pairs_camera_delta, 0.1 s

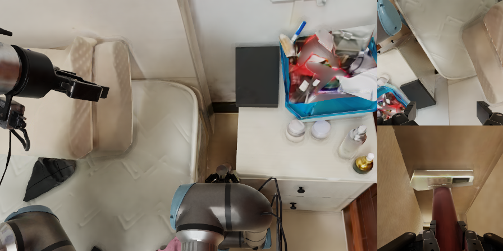R 149 199 1287, 19 -43 88, -98 1 21, 35. L -197 -81 599, 43 1 91, -84 -37 40, 87. Camera 1356, -19 -46 -87

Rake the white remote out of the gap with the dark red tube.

R: position x=-1 y=+4 z=-4 rotation rx=+0.3 ry=+0.0 rz=+0.0 grip=-35
